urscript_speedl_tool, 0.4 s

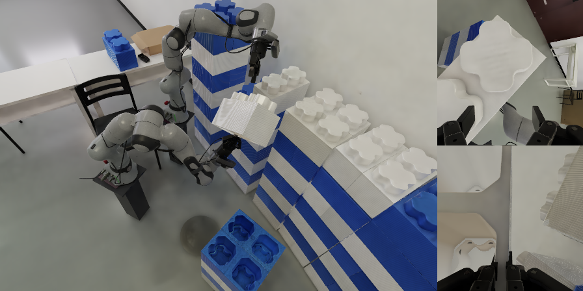R 161 930 846, 56 -80 23, 81 58 5, 11. L 189 647 938, -19 60 -78, -31 -79 -53, 75. Camera 1866, 4 77 63, 100 -5 0

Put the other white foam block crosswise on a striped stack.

speedl(in_tool([0.001, -0.002, 0.001, 0.01, 0.01, 0.00]), a=5) # right
rq_move(255) # right
speedl(in_tool([0.000, 0.000, -0.001, 0.00, 0.00, 0.00]), a=5) # left
rq_move(37) # left
